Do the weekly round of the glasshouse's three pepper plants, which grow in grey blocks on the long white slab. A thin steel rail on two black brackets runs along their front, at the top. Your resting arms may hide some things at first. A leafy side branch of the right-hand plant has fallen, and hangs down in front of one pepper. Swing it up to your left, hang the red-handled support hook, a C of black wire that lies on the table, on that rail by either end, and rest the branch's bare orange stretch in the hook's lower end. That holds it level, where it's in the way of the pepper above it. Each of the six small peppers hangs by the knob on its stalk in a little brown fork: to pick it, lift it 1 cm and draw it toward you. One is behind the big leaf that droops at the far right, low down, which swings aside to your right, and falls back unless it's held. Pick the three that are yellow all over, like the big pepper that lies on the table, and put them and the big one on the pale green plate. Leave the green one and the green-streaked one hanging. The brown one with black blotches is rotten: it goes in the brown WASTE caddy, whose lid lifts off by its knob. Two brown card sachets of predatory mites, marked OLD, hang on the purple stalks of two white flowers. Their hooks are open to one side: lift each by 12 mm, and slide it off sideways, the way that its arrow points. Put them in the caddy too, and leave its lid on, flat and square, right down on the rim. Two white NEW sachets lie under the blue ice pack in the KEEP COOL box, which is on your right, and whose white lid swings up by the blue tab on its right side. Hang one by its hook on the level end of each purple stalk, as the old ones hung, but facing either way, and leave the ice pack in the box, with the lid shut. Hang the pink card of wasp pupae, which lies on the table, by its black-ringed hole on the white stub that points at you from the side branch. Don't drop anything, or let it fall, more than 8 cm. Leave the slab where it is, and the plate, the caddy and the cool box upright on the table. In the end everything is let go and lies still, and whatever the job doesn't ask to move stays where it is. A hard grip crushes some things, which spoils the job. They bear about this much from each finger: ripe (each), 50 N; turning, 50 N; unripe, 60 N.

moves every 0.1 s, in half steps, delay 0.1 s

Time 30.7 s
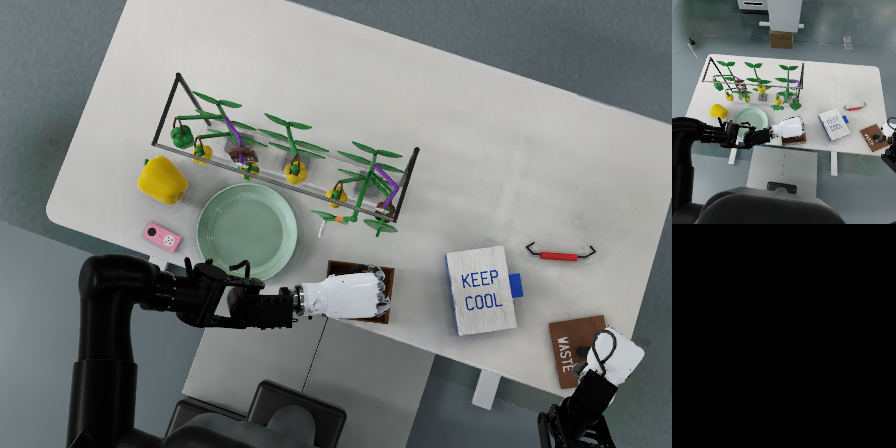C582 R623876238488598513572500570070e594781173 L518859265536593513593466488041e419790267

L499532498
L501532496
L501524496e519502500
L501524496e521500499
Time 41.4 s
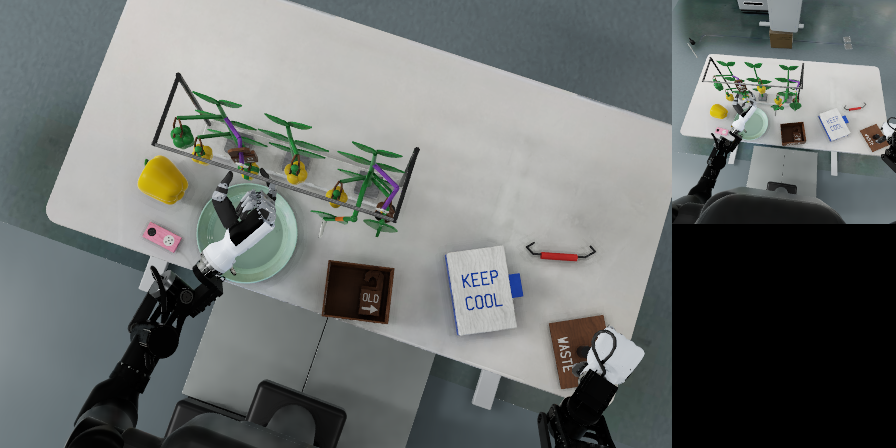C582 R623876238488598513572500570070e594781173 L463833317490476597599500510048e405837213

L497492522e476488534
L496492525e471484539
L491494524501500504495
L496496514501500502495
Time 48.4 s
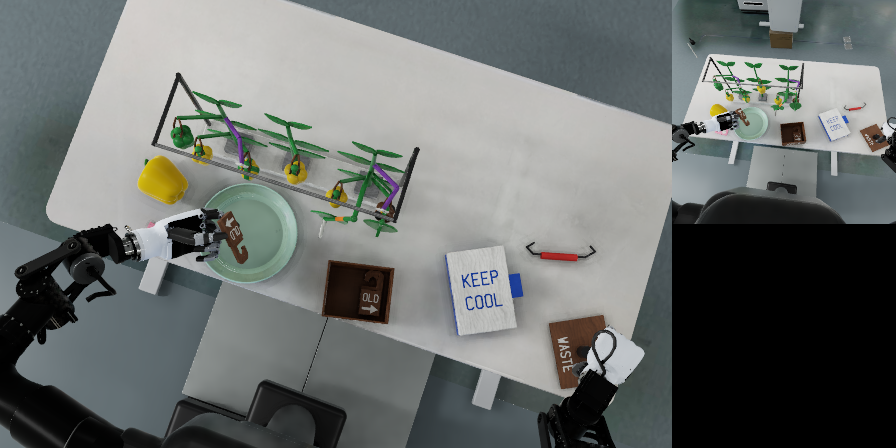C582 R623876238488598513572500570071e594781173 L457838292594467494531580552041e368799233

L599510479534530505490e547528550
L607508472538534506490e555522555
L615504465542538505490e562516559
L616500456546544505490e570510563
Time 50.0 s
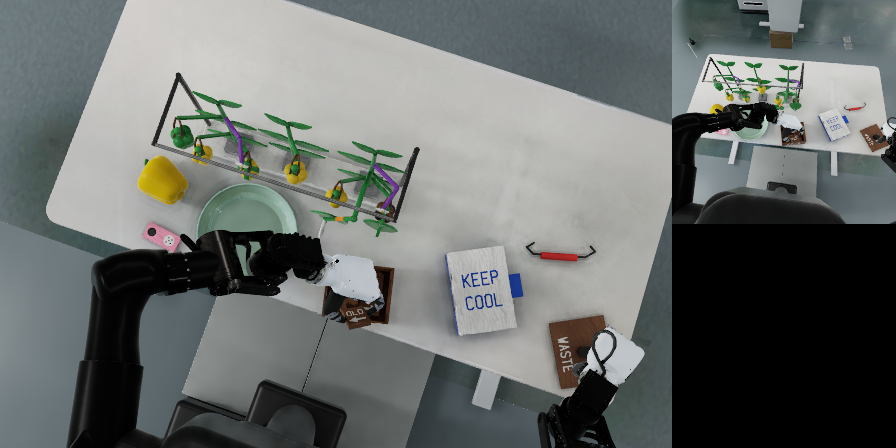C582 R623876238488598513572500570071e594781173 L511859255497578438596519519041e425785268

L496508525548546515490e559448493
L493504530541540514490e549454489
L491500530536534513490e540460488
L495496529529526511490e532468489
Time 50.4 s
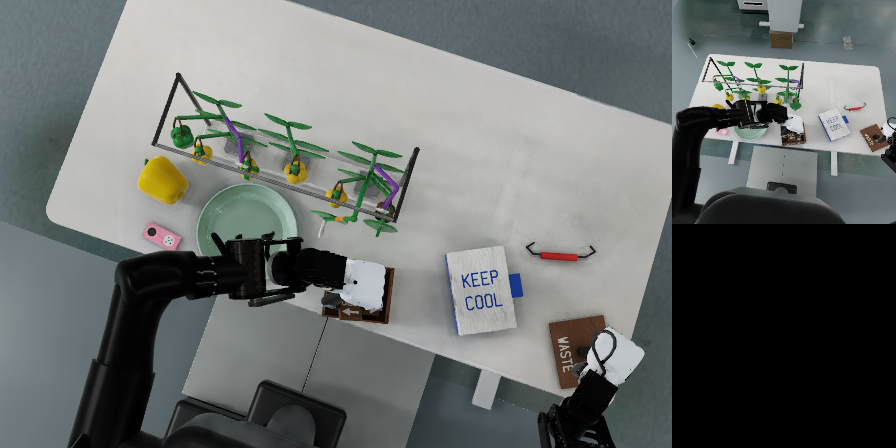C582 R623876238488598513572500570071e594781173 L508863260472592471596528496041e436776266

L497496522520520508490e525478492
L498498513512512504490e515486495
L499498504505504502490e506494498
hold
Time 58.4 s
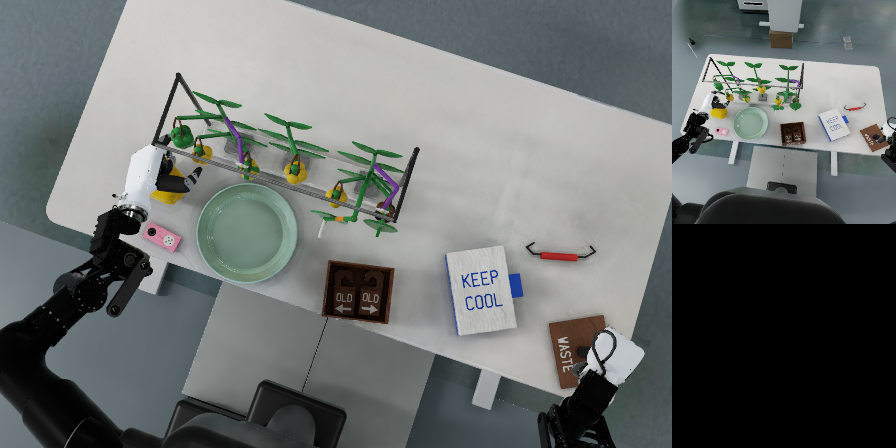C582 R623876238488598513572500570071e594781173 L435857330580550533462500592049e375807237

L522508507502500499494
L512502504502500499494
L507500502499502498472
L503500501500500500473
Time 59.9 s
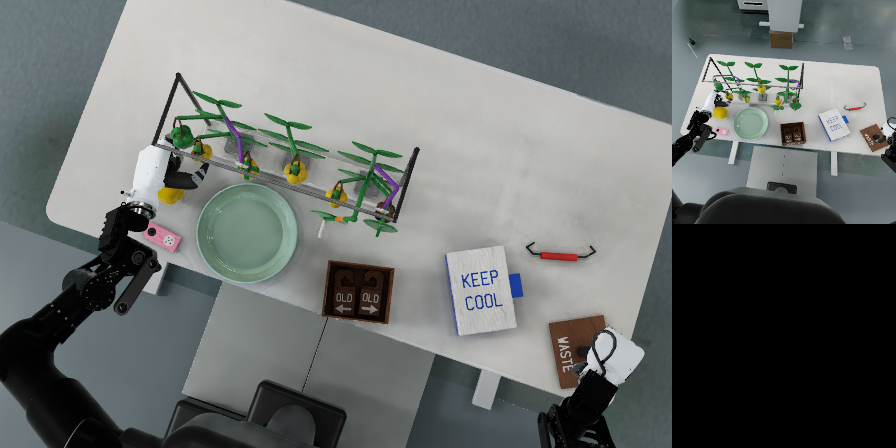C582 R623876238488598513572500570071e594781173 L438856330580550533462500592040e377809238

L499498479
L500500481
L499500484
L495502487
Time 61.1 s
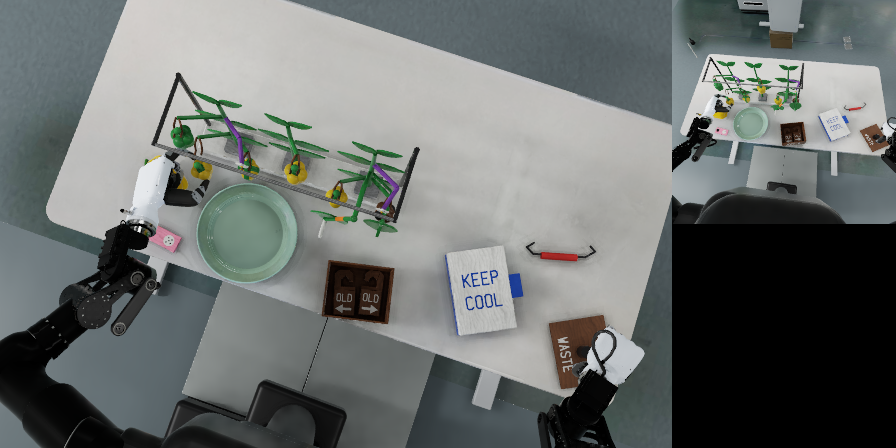C582 R623876238488598513572500570071e594781173 L439856322580550533462500593040e374810233

L497498492
L496498495
L496500495
L496500493e497508486
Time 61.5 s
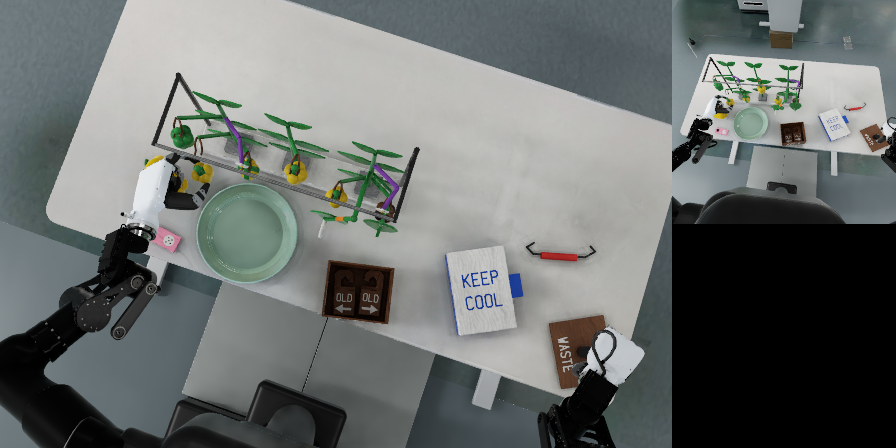C582 R623876238488598513572500570071e594781173 L439856321580550533462500593040e373810232

L497500491e499510485
L500504487
L500502494
hold
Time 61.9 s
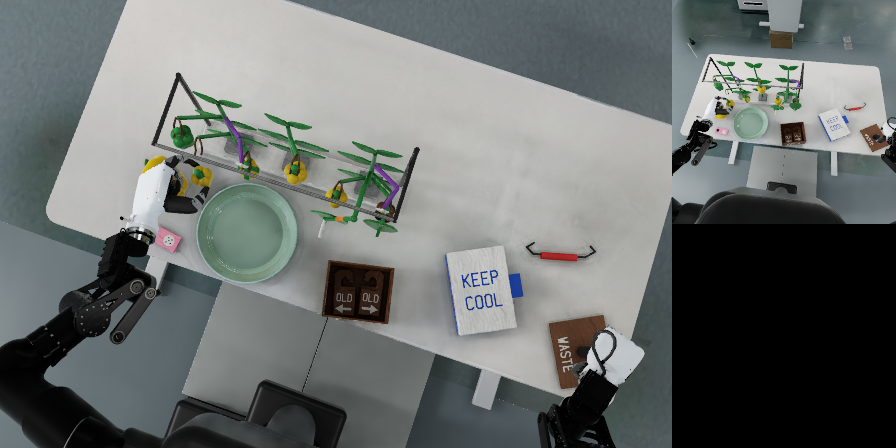C582 R623876238488598513572500570071e594781173 L439856319580550533462500593040e373811231

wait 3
L503500497503506508490e497494503
L516506484509524526490e493478515
L523514469516542547490e488458527
L513514464520552559490e484442533
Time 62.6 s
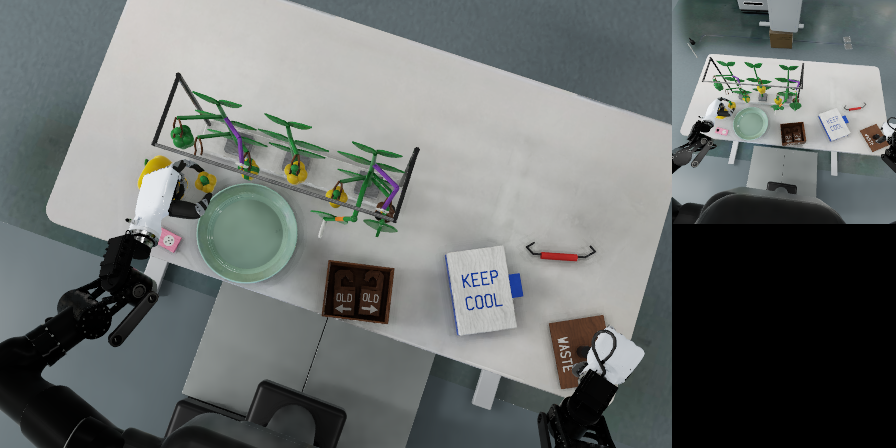C582 R623876238488598513572500570071e594781173 L441858316576560525474492596040e372808232

L494516464521550561490e485438530
L480514473518542553490e486444522
L481506487512526534490e492462513
L489496499506510513490e496482506
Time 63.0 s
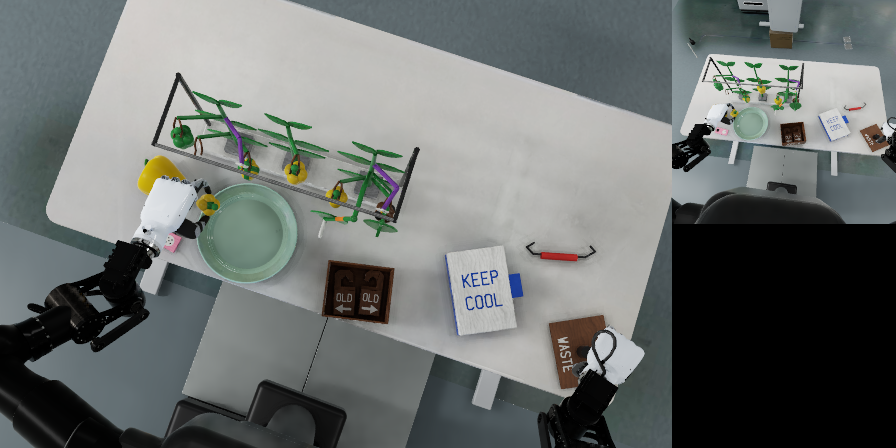C582 R623876238488598513572500570071e594781173 L441864308553584512514478597040e370798237

L496496501
hold
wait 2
L510500499503506501490e504500505
L539498497508522504490e512502515
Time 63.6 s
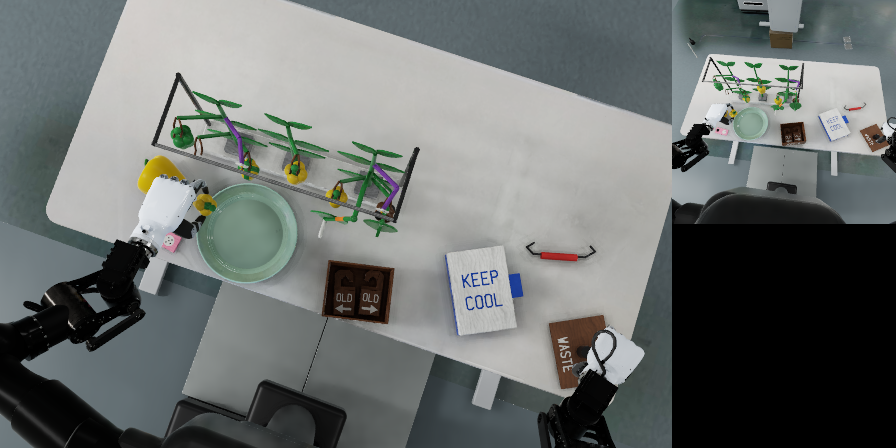C582 R623876238488598513572500570072e594781173 L440863307551585512518476596040e370796238

L576494493515542507490e523504530
L605494481524562513490e535502545
L618498468527578518490e544496555
L610504458529586524490e552488560
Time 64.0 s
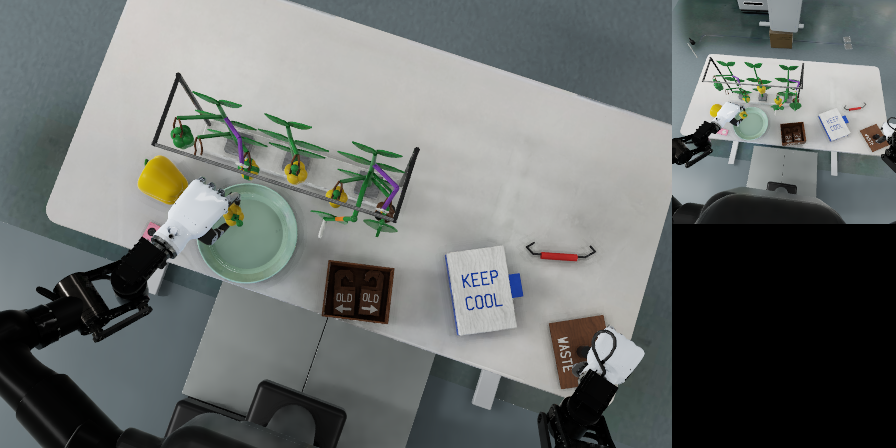C582 R623876238488598513572500570072e594781173 L456865302545589504554470579040e374796244

L588514453530590532490e557478563
L557522457530588538490e561470560
L524524473529580543490e558464552
L499522490527568542490e552464541
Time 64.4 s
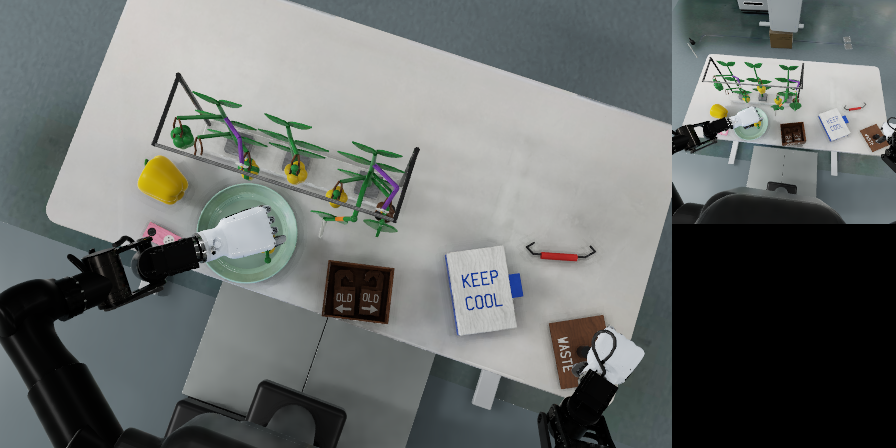C582 R623876238488598513572500570072e594781173 L468873289519598499596482522040e385792256

L487514505520550533490e540468531
L491504511513528521490e525480519
L501498510506510506490e511492507
hold
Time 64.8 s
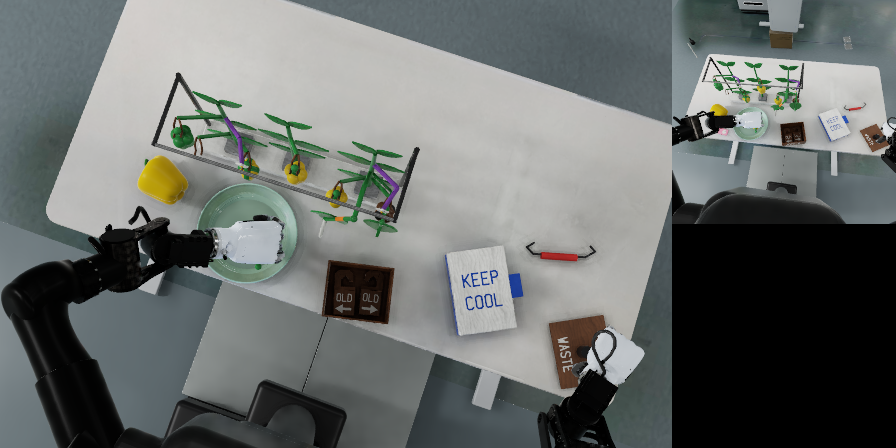C582 R623876238488598513572500570072e594781173 L466876288499600508600502491040e392786261

hold
hold
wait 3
L500510500
L500518500
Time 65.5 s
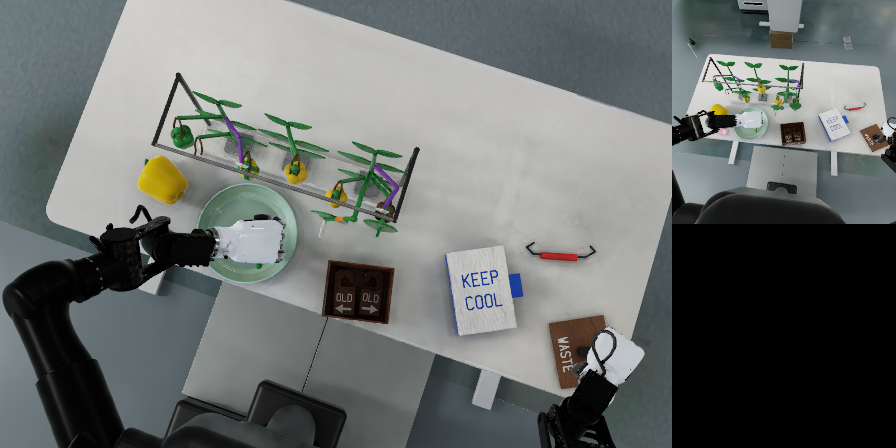C582 R623876238488598513572500570072e594781173 L466876289499600509600502490040e393787261

L499522498
L499520498
L499516498e518494509
L499512498e518490511
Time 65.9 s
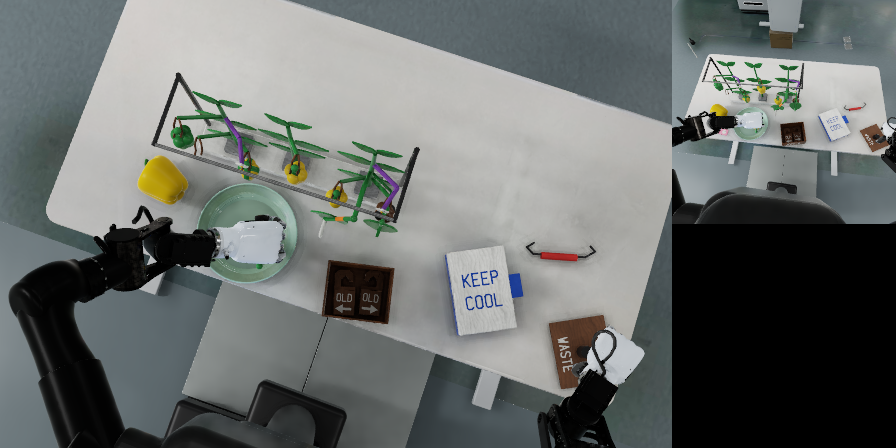C582 R623876238488598513572500570072e594781173 L466880289500600508600501490040e394788262

L503502503503500501514
L501504502501500502511
L498504501501500502506
hold
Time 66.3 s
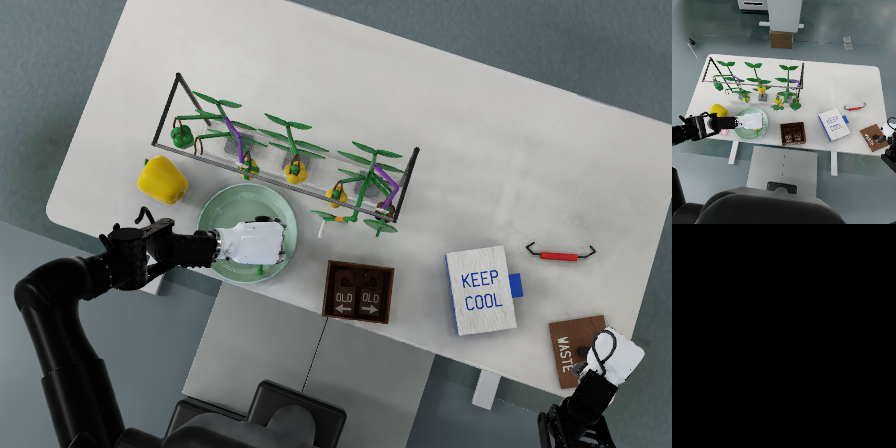C582 R623876238488598513572500570072e594781173 L466881289499600509600502490041e396787263

hold
hold
L500488500500500500511
L500476500500500500511
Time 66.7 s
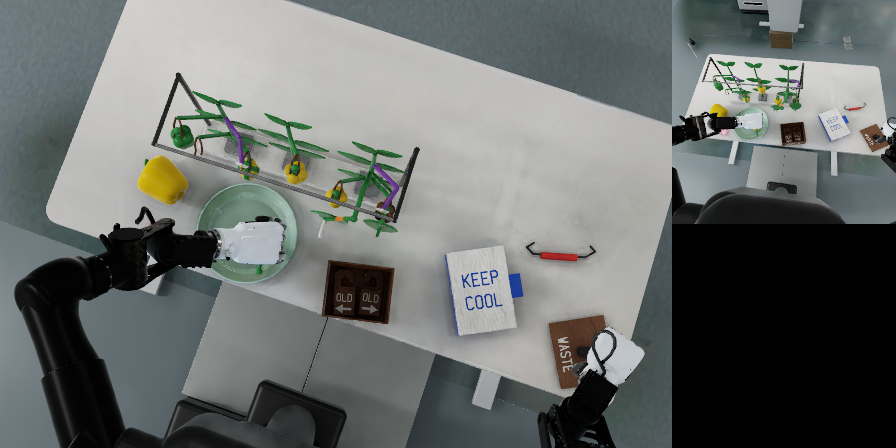C582 R623876238488598513572500570072e594781173 L466881289499600509600502490043e396787263

L499468503500500500507
L499466504
L501470504
L501484504e503480503
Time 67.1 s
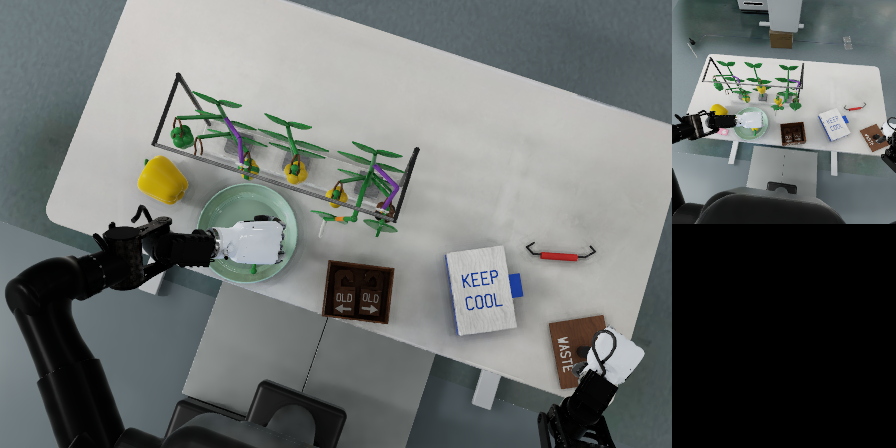C582 R623876238488598513572500570072e594781173 L466876288498600508599502490049e394783263

L501494502e508486504
L506494504
L505496502
hold
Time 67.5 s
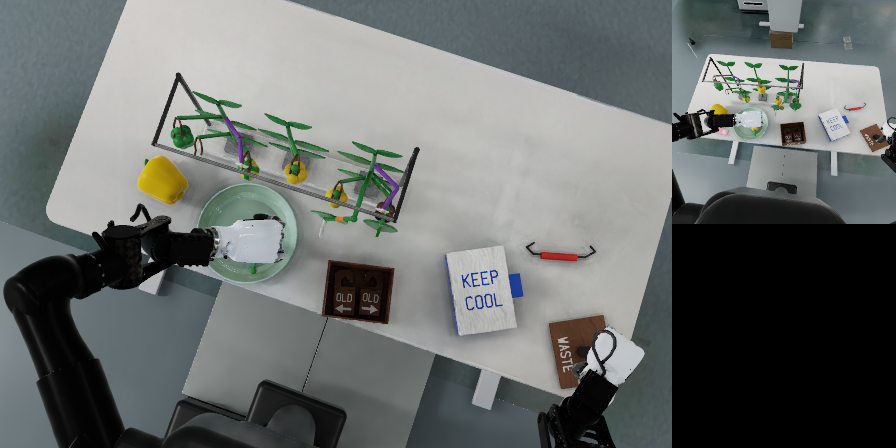C582 R623876238488598513572500570072e594781173 L466874289499600509600502490049e395781263

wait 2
L506500494497498497500e497504499
L527498480489492487500e497518497
L551494464478484474500e493536492
L569488449466478463500e489552487
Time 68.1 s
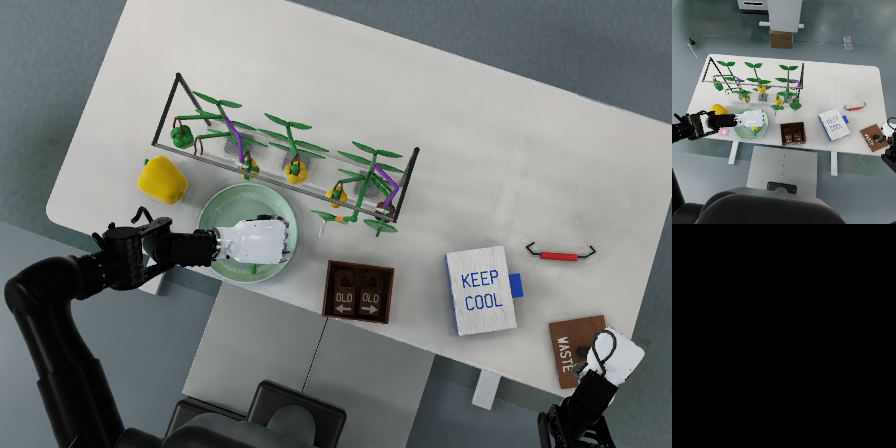C582 R623876238488598513572500570072e594781173 L471873287506600504600494495049e394784262

L575482447457470455500e487564479
L571474455452462451500e481574470
L561464473448452446500e478580459
L539460497445446445500e474580448
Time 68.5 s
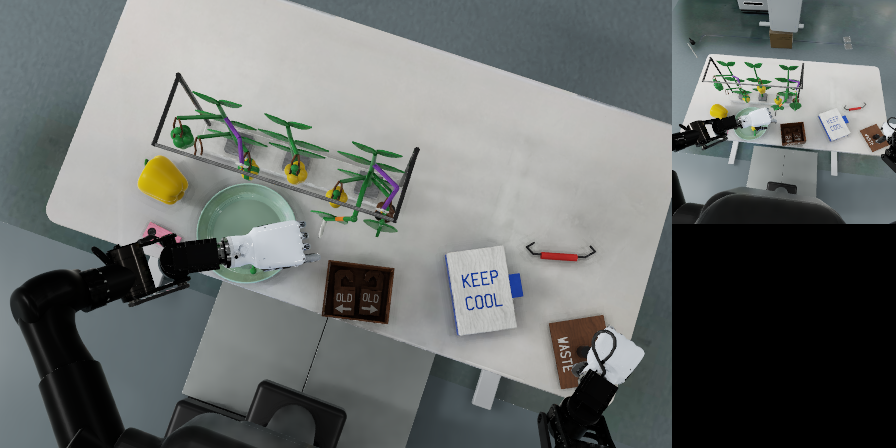C582 R623876238488598513572500570072e594781173 L488864280544588481589462526049e391796258

L510466522443442445500e473578439
L479476543445438449500e472572431
L449490555448436454500e470562426
L426504557455438461500e473552427
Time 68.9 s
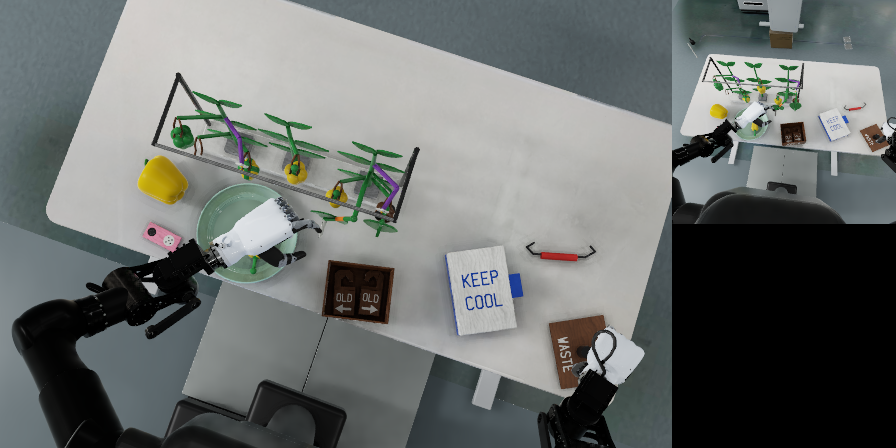C582 R623876238488598513572500570072e594781173 L489853290583553483546452575049e386811246

L412516553461442467500e476540430
L413522542468450473500e481530439
L427524527475464483500e486520452
L454518514484480491500e490512470
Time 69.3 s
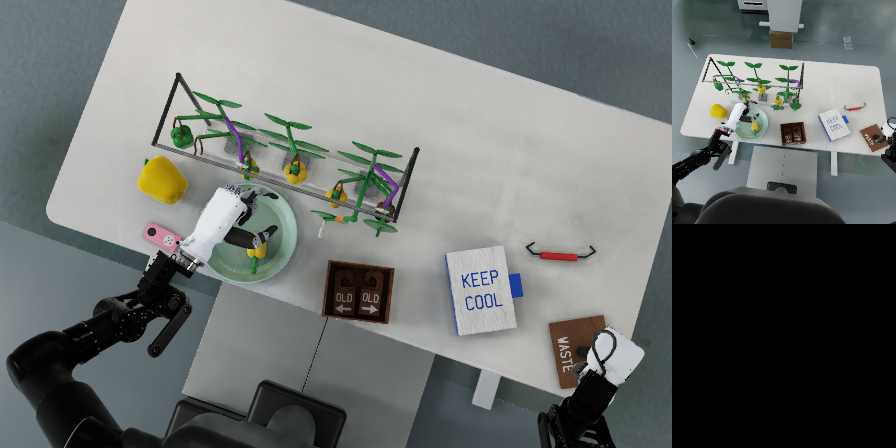C582 R623876238488598513572500570072e594781173 L472853303595530509502467595049e382818234

L482510502492492496500e495504487
L497504497
hold
hold
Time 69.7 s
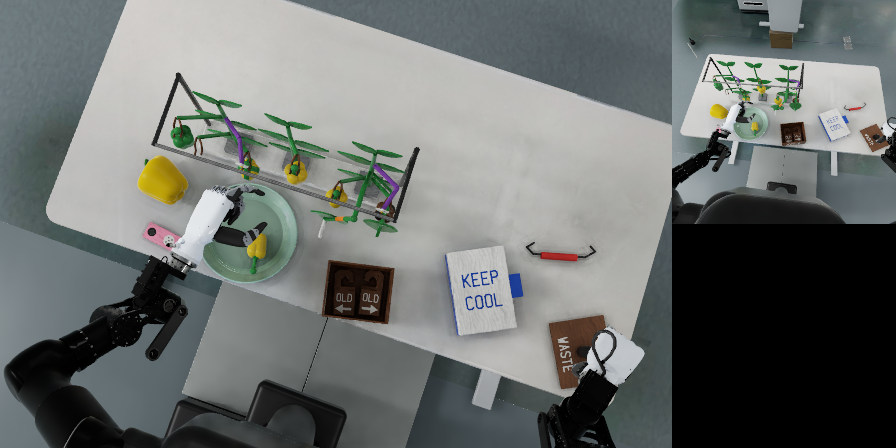C582 R623876238488598513572500570072e594781173 L468855304595528513495472596049e382820230

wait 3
L509494501498498494500e507508496
L528476507493494479500e521526488
L549452515485490461500e543544479
L557434519477486445500e562558466
L551428520474482435500e576562457
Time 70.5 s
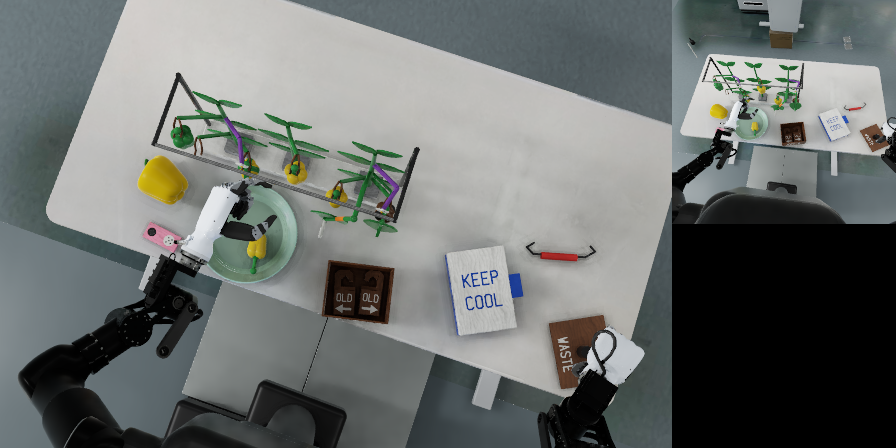C582 R623876238488598513572500570072e594781173 L473847307598510518484482597049e387825227

L536434519472482436500e582556451
L519444519474484441500e579544452
L505460513479486450500e566532458
L500480506487492468500e543518472
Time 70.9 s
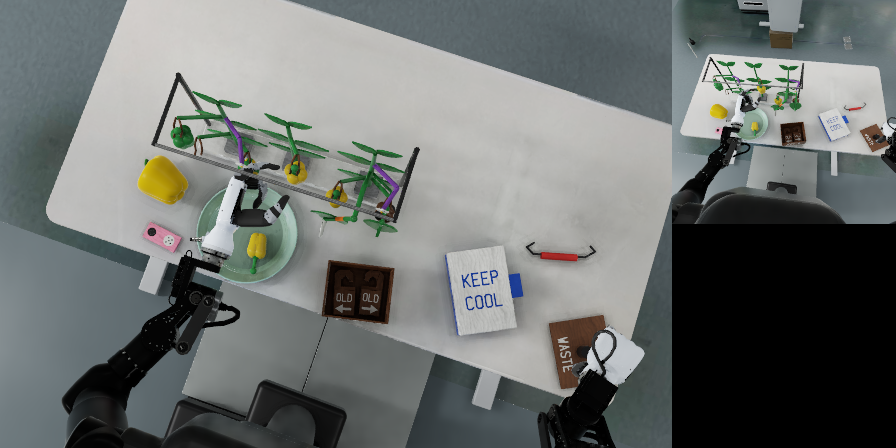C582 R623876238488598513572500570072e594781173 L477834313591473532469509595049e401835219

L503494501494498487500e519506487
hold
hold
hold
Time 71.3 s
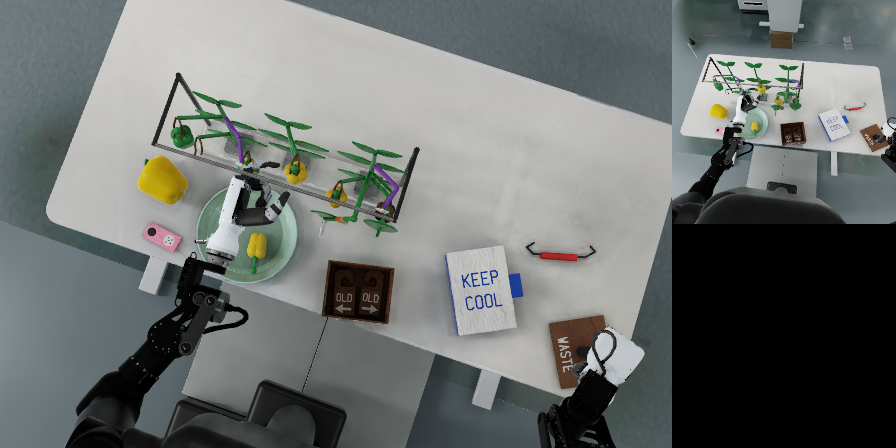C582 R623876238488598513572500570072e594781173 L478833313587466536468517593049e406837216

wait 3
L510496505
L520492508
L522490507
L523490507
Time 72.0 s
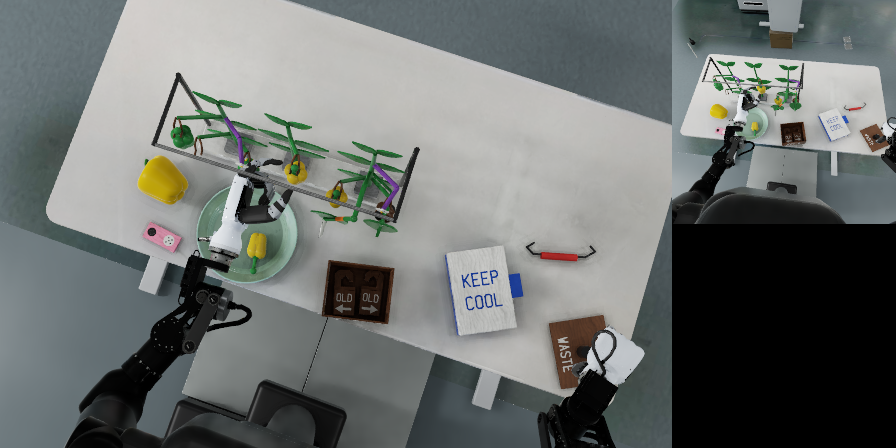C582 R623876238488598513572500570072e594781173 L479832314587466536468517593050e407837218

L524492509e503494528
L519492506e498494526
L507490508503500503494
L506496504503500501494
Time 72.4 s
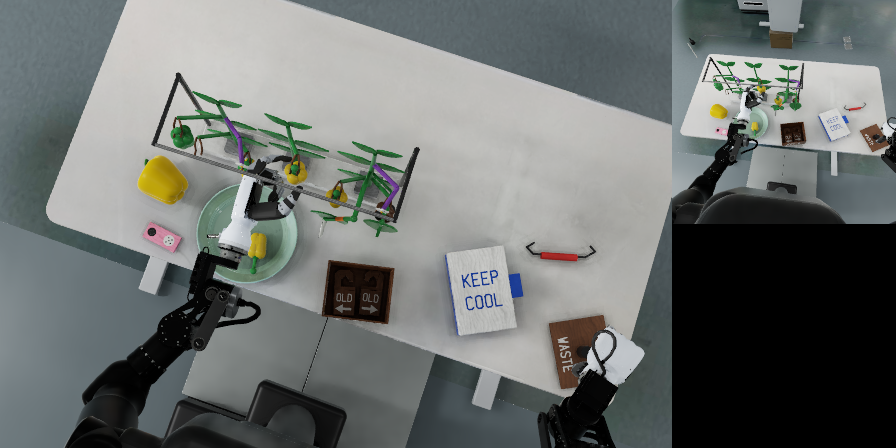C582 R623876238488598513572500570072e594781173 L483830315587466536468517593050e409837221

L504500501502500499472
L502500499500500500473
L502500499500500500491
L502500499500500500491
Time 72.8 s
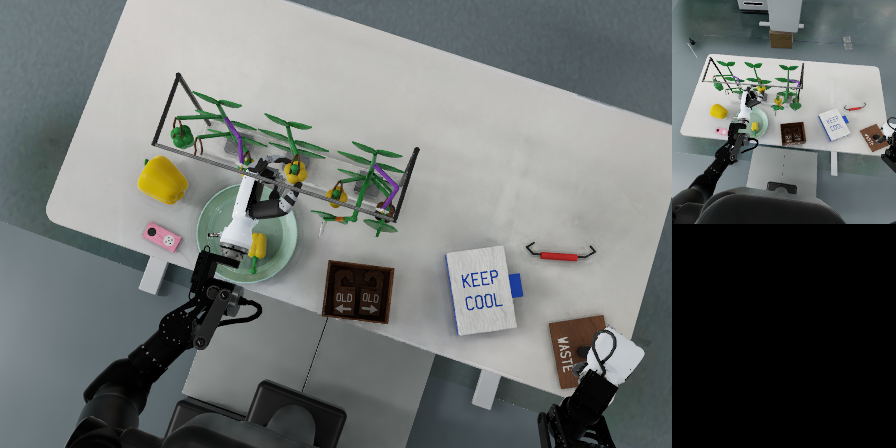C582 R623876238488598513572500570072e594781173 L484830316587465536468517593034e409837222

L502500499501500502491
hold
hold
L502492499
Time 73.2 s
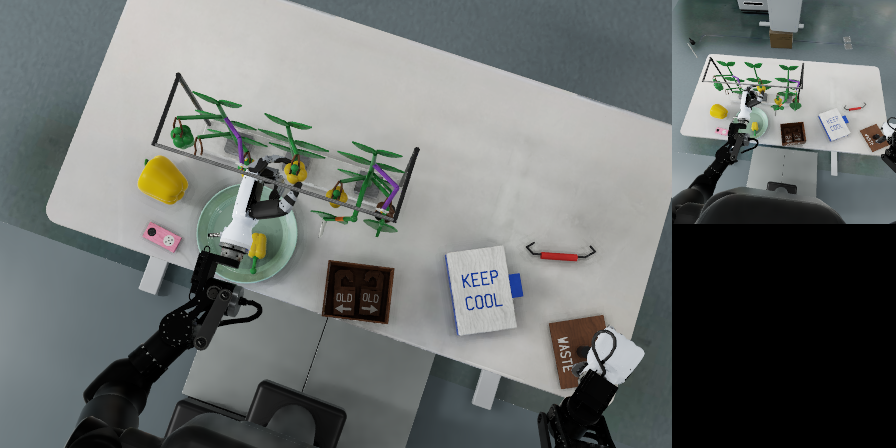C582 R623876238488598513572500570072e594781173 L484830316587466536468516593034e409837222

L502486499
L500482500
L500480500
L501488496
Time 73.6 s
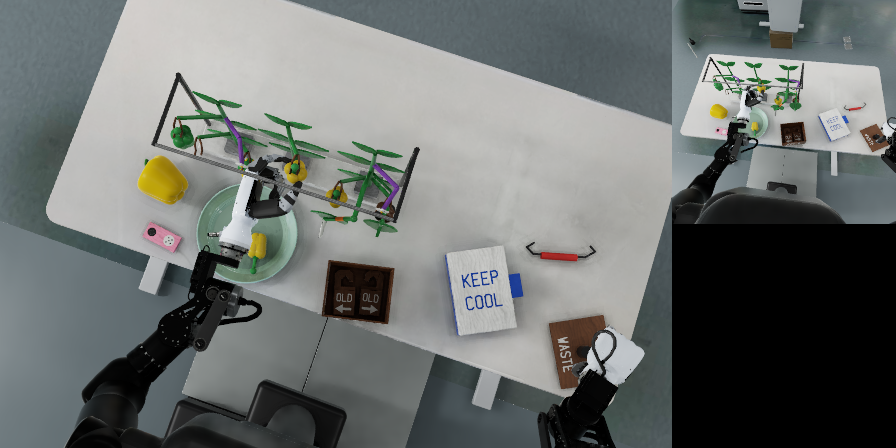C582 R623876238488598513572500570072e594781173 L484828316587466536468517593034e408836222

L499494490
L500498487
L500500487
L501500489
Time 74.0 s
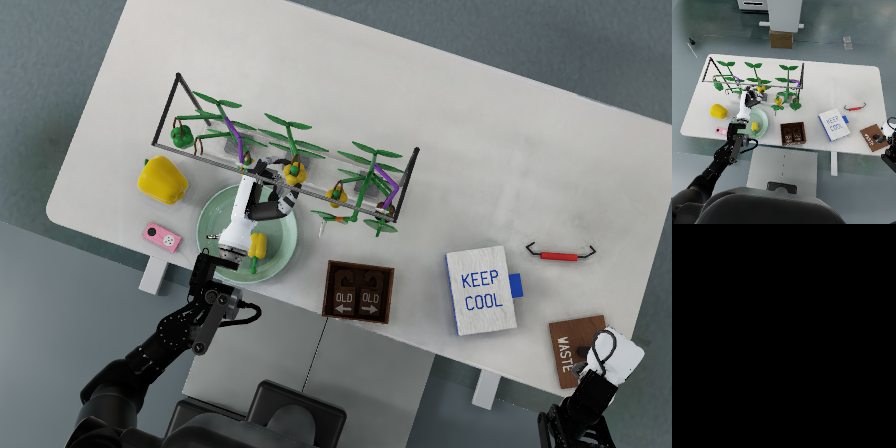C582 R623876238488598513572500570072e594781173 L484827314587466536467516593034e408836221

L501500489
L501500489
L501502489
L501502489
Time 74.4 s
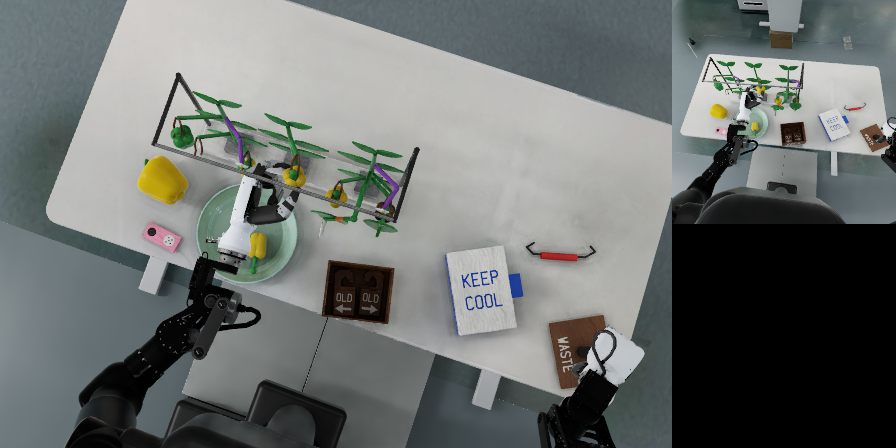C582 R623876238488598513572500570072e594781173 L483827313587466536467516593034e407837220

L499500490
L497500492
L497500492
L496500493
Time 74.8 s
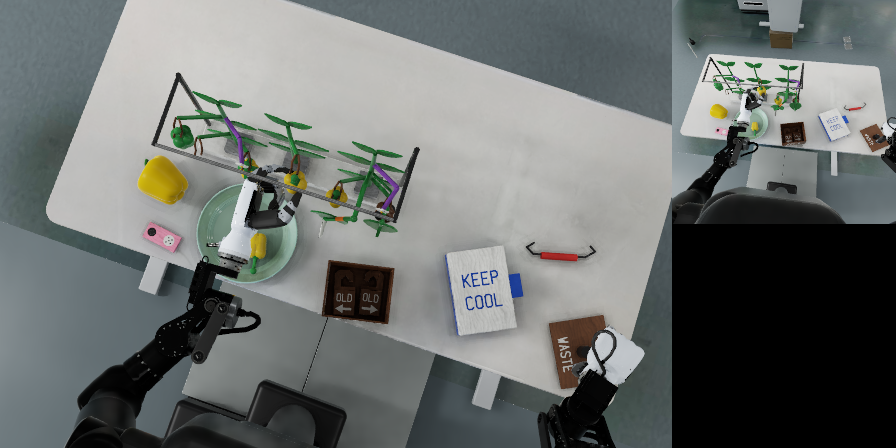C582 R623876238488598513572500570072e594781173 L484827311587466536468516593034e407837219

L496500493
L496502495
L497502497
hold
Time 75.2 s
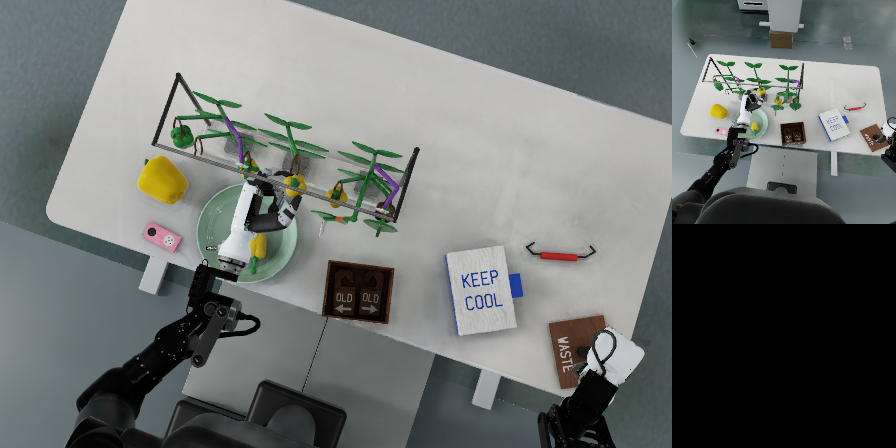C582 R623876238488598513572500570072e594781173 L484827309587466536468516593034e406837218

hold
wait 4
L503498497503504503490e496498501
L514496487508512512490e487496505
L526498470517522524490e475492508
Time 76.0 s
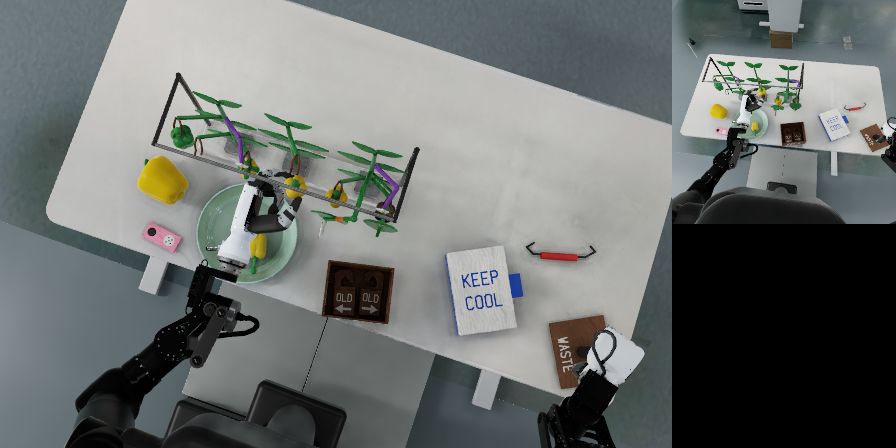C582 R623876238488598513572500570072e594781173 L484827308589467533470514594034e405837218

L535510454522532539490e464486512
L534530444526538552490e453480516
L526554434528544562490e447474518
L508582430528544575490e443470519
